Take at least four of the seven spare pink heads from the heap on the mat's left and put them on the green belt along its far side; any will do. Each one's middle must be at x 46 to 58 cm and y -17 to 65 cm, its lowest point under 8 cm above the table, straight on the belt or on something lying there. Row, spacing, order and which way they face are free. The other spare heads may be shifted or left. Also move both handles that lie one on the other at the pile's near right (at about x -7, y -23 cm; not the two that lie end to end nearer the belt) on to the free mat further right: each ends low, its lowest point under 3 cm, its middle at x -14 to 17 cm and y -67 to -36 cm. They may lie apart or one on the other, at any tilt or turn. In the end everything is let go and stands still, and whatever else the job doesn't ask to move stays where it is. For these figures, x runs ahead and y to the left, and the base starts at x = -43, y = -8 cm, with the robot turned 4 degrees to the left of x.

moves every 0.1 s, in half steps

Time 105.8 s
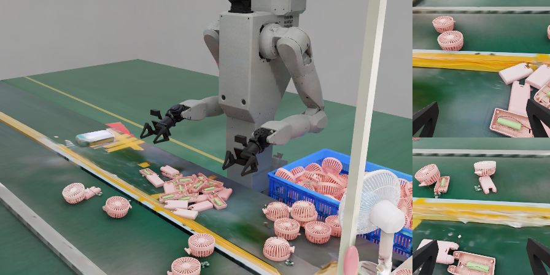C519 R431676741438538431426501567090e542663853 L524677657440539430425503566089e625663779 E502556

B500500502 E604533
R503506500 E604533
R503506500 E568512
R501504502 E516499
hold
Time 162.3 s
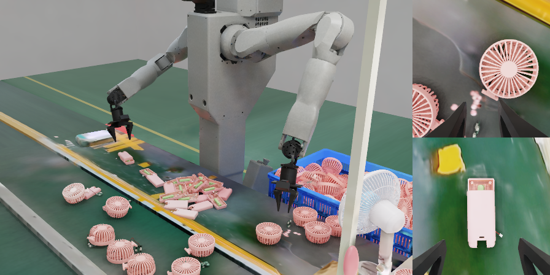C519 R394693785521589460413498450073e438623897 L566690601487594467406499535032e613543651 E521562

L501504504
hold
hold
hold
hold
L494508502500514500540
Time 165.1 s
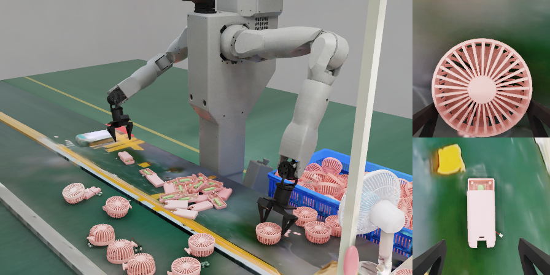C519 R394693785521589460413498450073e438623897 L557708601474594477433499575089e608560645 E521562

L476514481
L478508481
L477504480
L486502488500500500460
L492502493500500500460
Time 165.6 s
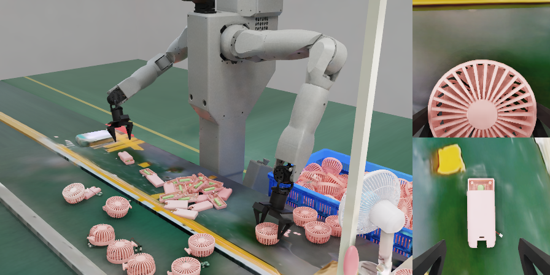C519 R394693785521589460413498450073e438623897 L553710598475594478433499575089e607563644 E521562

L496502498498500501460
L496502498498500501460
L495492496498500501460
L496482498
L498450497
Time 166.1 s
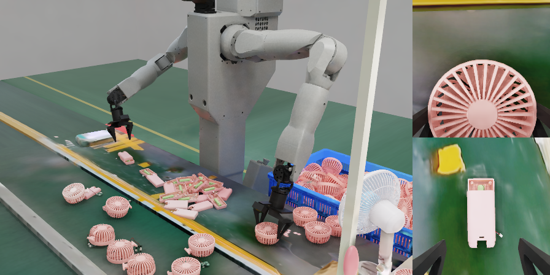C519 R394693785521589460413498450073e438623897 L552709598474594478434499575088e608562644 E521562

L496420495
L488406481
L478408477
L479444486
L492480496
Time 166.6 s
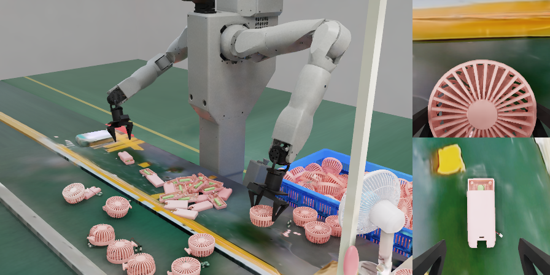C519 R394693785521589460413498450073e438623897 L547691595473593477434499575088e610551647 E521562

L506500501
L504502502
hold
hold
hold
L472500503
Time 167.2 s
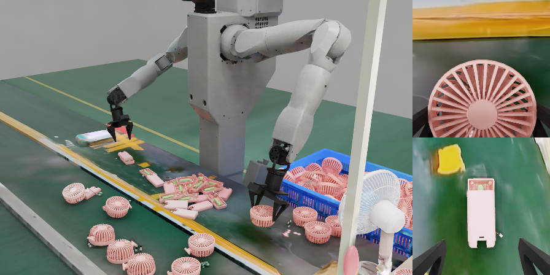C519 R394693785521589460413498450073e438623897 L548691595474594477434500575088e610551647 E521562

L445500507
L421500512501504502490
L416502515
L423502511
L426502511
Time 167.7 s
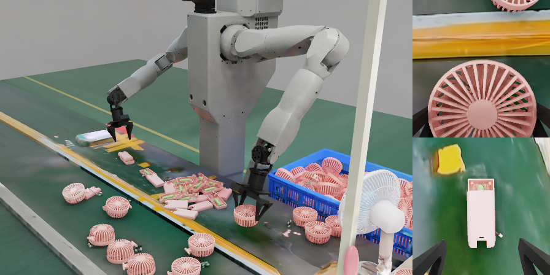C519 R394693785521589460413498450073e438623897 L532692597475594477434501575088e608558644 E521562

L423500511501504502490
L421500512
L423502511
L421502512
L421500512501504502490
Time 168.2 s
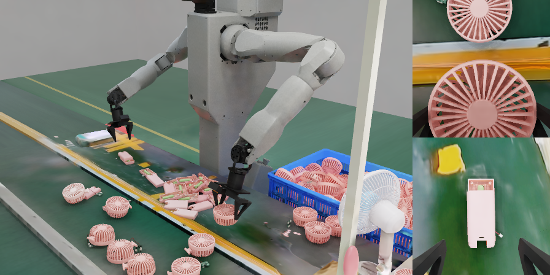C519 R394693785521589460413498450073e438623897 L514692599475594478436501577088e603568641 E521562

L420500510
L422500509
L422500509
L420500510500502503490
L420498510
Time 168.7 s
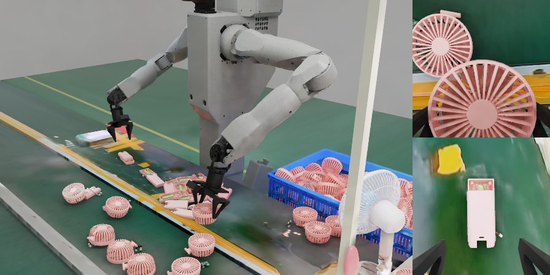C519 R394693785521589460413498450073e438623897 L496692601475594478437501577088e597580638 E521562

L420500510502504503490
L422500509
L422498506
L422498509
L418498511501502502490
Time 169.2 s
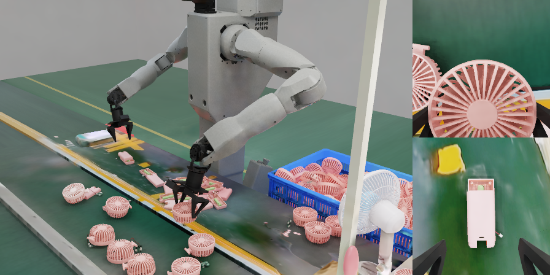C519 R394693785521589460413498450073e438623897 L478692603474594479438500578088e587592636 E521562

L418498511e454560499
L417498510500504503490e453560501
L422504513
L434516519
L425504514
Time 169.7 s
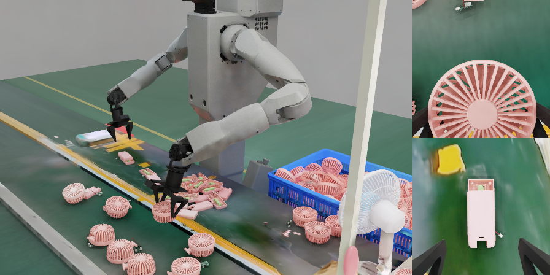C519 R394693785521589460413498450073e438623897 L461693606474594480439500579088e575605636 E521562

L417496510500504503490
L416490505
L419494506
L420496507
L417494510501502502490e429514496
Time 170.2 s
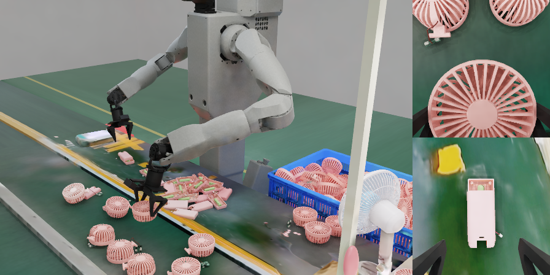C519 R394693785521589460413498450073e438623897 L443693608473594481440500580088e560614637 E521562

L418494511e426506495
L415488504498502501490
L410484500
L413488508500504503490
L420496513e427500503
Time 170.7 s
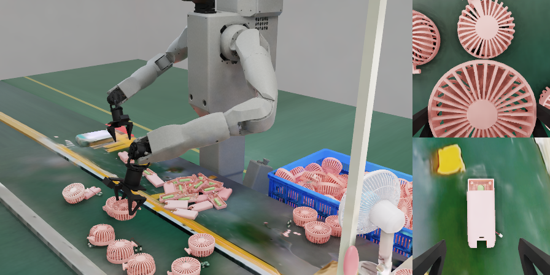C519 R394693785521589460413498450073e438623897 L425693609474595481442500581088e543617638 E521562

L422496509e426492501
L416486505
L410480503499502506490
L414486509
L420494513e421488512
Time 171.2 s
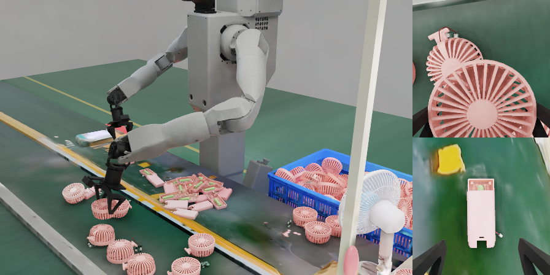C519 R394693785521589460413498450073e438623897 L407693611473594481443500582088e525618640 E521562

L421498512500504500490e420482513
L418494507
L414492505
L433522508
L451542512e438500527
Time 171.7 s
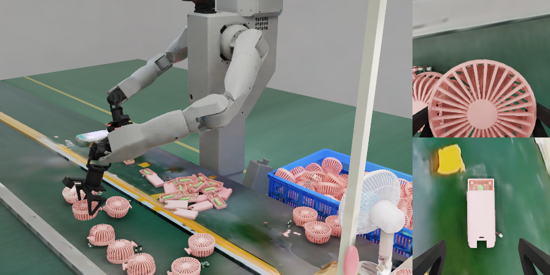C519 R394693785521589460413498450073e438623897 L389696613472594481444500583088e508616645 E521562

L473534508e461492515
L484526499
L484520495
L488520491
L489520498
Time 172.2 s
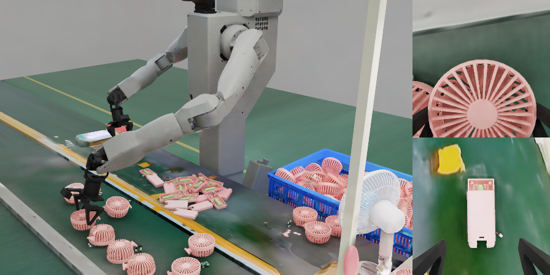C519 R394693785521589460413498450073e438623897 L387705613473595482443500582088e501617649 E521562

L489518506
L492514506e487492502
L496514501e489488498
L496508495
L490504493
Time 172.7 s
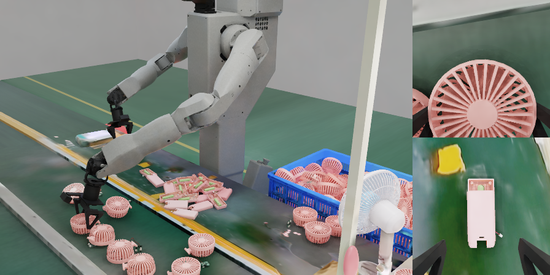C519 R394693785521589460413498450073e438623897 L387710613473595482444500583088e498617650 E521562

L494510499
L497506502498502501514
L497502502
hold
hold
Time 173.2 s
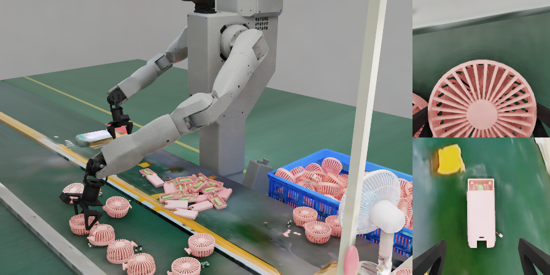C519 R394693785521589460413498450073e438623897 L386710613472594481444500583089e497617651 E521562

hold
hold
L509512506
L518522511
L523500518
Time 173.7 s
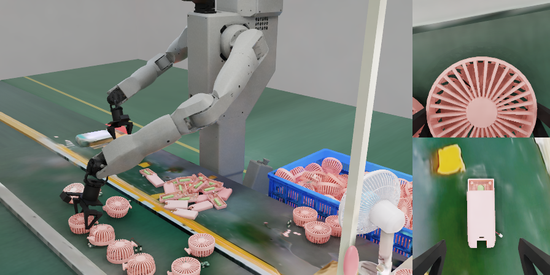C519 R394693785521589460413498450073e438623897 L386711616471594481445500584089e499617650 E521562

L532480513
L528450504
L522434496
L516424495
L513422498e531458464
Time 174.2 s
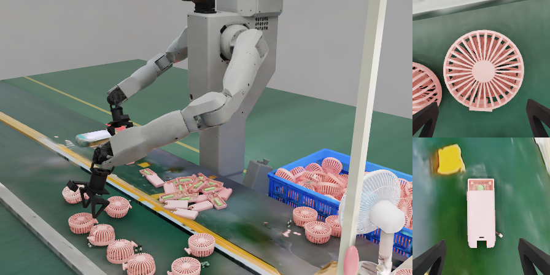C519 R394693785521589460413498450073e438623897 L392699619472594482445500583089e509613643 E521562

L514426502e529456466
L513422498
L508450494
L505480494
L505500494
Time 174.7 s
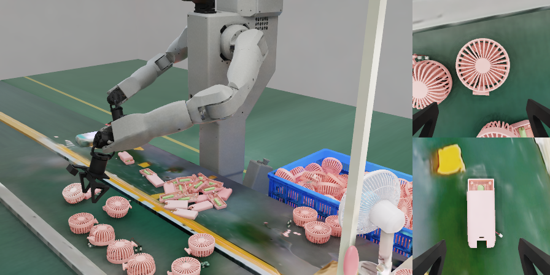C519 R394693785521589460413498450073e438623897 L392686619470594481445499583089e513607638 E521562

L506506498
L504506499
L504502499
hold
hold
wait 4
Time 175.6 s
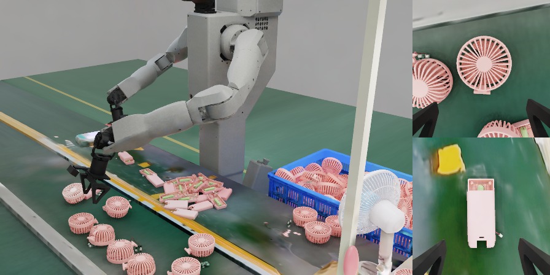C519 R394693785521589460413498450073e438623897 L393687619471594481445500583089e513607638 E521562

hold
hold
hold
hold
hold
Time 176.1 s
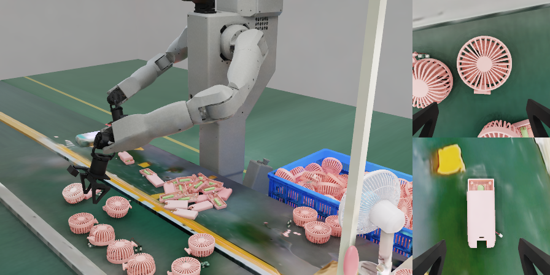C519 R394693785521589460413498450073e438623897 L393687619471594481445500583089e513607638 E521562

hold
hold
hold
hold
hold
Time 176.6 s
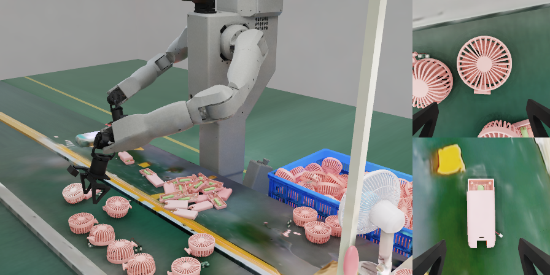C519 R394693785521589460413498450073e438623897 L393687619471594481445500583089e513607638 E521562

done
